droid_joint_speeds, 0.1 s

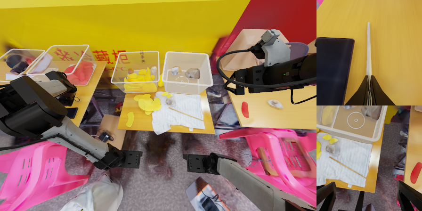R joints -9 74 95 -83 -9 -17, 269 -248 262, 49 8 -87, 17 -98 1, 86. L joints 43 122 84 -19 -40 -44, 294 648 23, -13 75 -64, 99 16 -1, 5. Camera 57 10 509, 44 6 -90, 5 -100 -4

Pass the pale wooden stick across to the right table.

[0.02, 0.00, 0.00, -0.01, -0.05, -0.03, 0.17, 0.04, -0.44, -0.37, 0.19, 0.17, 0.25, 1.00]
